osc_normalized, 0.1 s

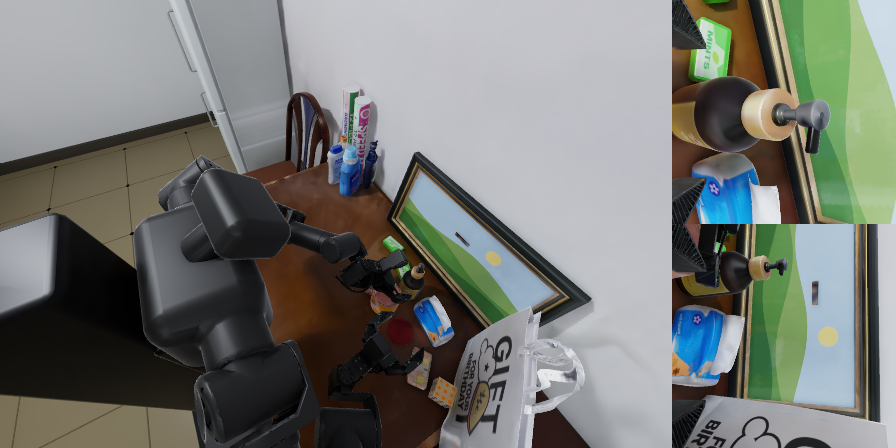R 373 -233 189, 95 11 -28, 12 -99 -1, 108. L 488 -86 97, 74 -21 -64, -27 -96 0, 108. Camera 89 -313 949, 29 53 -80, 88 -47 0

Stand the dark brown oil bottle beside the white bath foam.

[0.000, 0.000, 0.000, 0.000, 0.000, 0.000, -0.99, 0.048, -0.011, -0.040, 0.000, 0.000, 0.000, -1.00]
